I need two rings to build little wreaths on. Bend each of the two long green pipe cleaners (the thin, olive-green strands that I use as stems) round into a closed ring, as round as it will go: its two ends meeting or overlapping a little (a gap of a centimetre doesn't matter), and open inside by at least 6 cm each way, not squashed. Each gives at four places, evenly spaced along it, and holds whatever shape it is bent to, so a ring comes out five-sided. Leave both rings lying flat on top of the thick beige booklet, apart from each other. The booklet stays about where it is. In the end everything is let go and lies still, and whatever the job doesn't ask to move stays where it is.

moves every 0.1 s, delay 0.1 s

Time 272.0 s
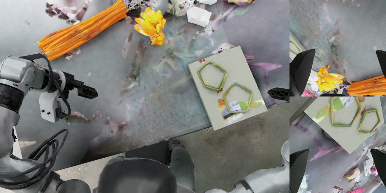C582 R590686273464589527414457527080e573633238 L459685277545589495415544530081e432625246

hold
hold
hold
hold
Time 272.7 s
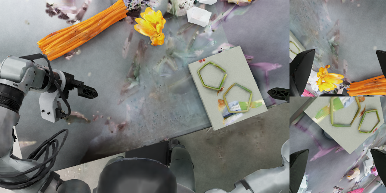C582 R590686273464589527414457527080e573633238 L459685277545589495415544530081e432625246

done
